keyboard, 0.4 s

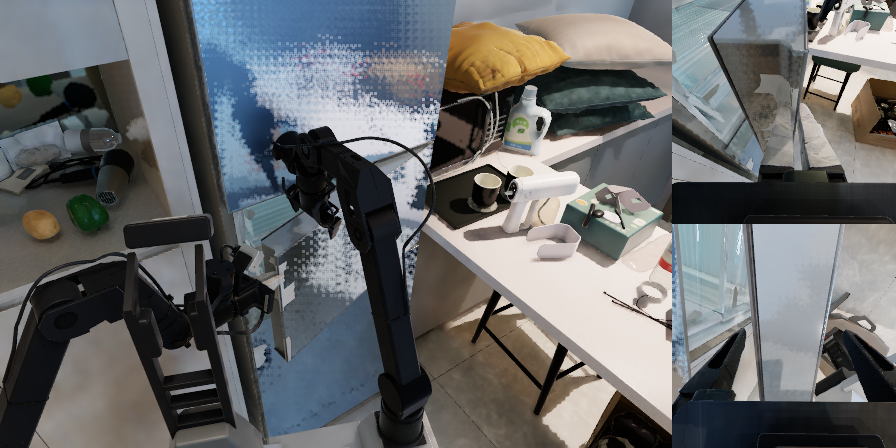R -48 660 815, -1 94 34, 75 23 -62, 100. L -123 711 695, 56 27 78, 81 1 -58, 10. Camera 709, 0 63 77, 100 0 0

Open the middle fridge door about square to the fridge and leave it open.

R> d22 f37 s17 k5 q3 l7 x3 L> d39 r1 s26 q4 x10
